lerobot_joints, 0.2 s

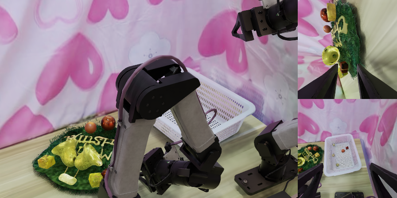R joints 23 45 89 -84 18 15, 154 -219 390, 80 0 -60, 0 -100 0, 90. L joints -86 104 38 -59 -56 -42, 149 98 56, 80 38 -46, -40 -23 -89, 35. Camera -502 380 752, 75 -36 -56, -44 -90 0
{"right_j1.pos": 23.0, "right_j2.pos": 44.5, "right_j3.pos": 89.3, "right_j4.pos": -83.9, "right_j5.pos": 17.9, "right_j6.pos": 14.5, "right_grip.pos": 100, "left_j1.pos": -85.7, "left_j2.pos": 103.8, "left_j3.pos": 37.9, "left_j4.pos": -58.9, "left_j5.pos": -55.8, "left_j6.pos": -42.5, "left_grip.pos": 39}

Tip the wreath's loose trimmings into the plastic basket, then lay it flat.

{"right_j1.pos": 23.0, "right_j2.pos": 44.5, "right_j3.pos": 89.3, "right_j4.pos": -83.9, "right_j5.pos": 17.9, "right_j6.pos": 14.5, "right_grip.pos": 100, "left_j1.pos": -86.3, "left_j2.pos": 103.2, "left_j3.pos": 37.8, "left_j4.pos": -63.6, "left_j5.pos": -57.5, "left_j6.pos": -44.9, "left_grip.pos": 40}
